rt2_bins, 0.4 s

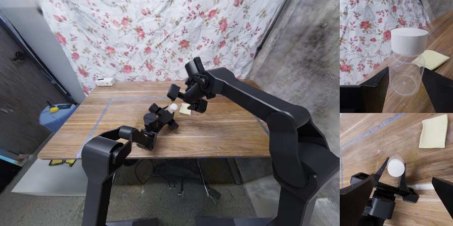R 486 -19 182, 46 35 -82, -14 -88 -46, 86. L 538 37 92, 86 -51 -1, -43 -71 -56, 41. Camera 83 40 541, 69 0 -72, -2 -100 -1

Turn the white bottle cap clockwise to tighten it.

0 128 131 125 129 128 129 0 128 128 128 128 128 128 189
